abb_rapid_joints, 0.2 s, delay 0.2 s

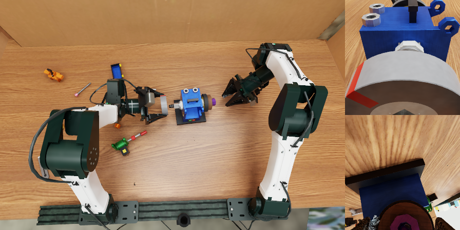R joints -6 142 118 -93 -41 74, 395 -189 90, -26 67 -69, -96 -10 27, 40. L joints -4 117 56 9 73 53, 373 66 96, 11 -97 -23, -99 -11 -4, 80. Camera 62 39 785, 37 -2 -93, -3 -100 1
T_ROB_R: MoveAbsJ [-6.0,141.8,118.4,-93.3,-40.8,73.9], vmax, fine, tool0;
T_ROB_R: g_MoveTo 40.2;
T_ROB_L: MoveAbsJ [-4.4,117.2,55.9,8.8,73.1,52.8], vmax, fine, tool0;
T_ROB_L: g_MoveTo 79.9;

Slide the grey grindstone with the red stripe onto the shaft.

T_ROB_R: g_MoveTo 40.7;
T_ROB_L: MoveAbsJ [-6.9,118.0,54.5,14.6,71.0,46.9], vmax, fine, tool0;
T_ROB_L: g_MoveTo 39.1;
